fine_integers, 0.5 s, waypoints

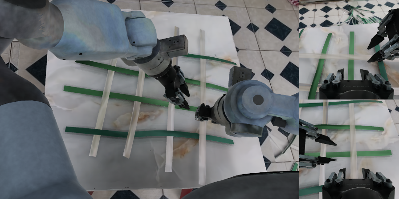R 402 -146 43, 35 -8 -93, -22 -98 0, 40. L 459 -105 43, -10 -61 -78, -99 17 0, 40. Camera -2 207 862, 48 -21 -85, -10 -98 19
40223,-14584,4257,30304,-3329,5655,3956,45894,-10468,4286,16608,-19631,5769,3995

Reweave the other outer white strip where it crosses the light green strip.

40209,-14650,1863,30312,-3321,5666,4042,45843,-10601,968,16592,-19641,5771,4010
